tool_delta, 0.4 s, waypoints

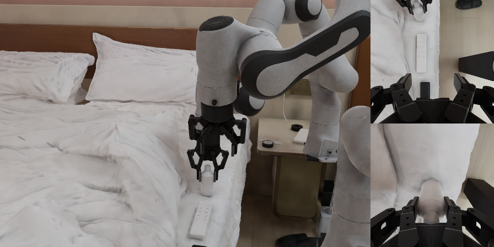R 72 600 1138, -1 98 -20, 100 0 -6, 39. L 80 398 896, 5 96 26, 98 0 -20, 68. Camera 734, 0 34 94, 100 0 0

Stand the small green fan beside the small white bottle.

R498503436500500501520 L500500500500500500501
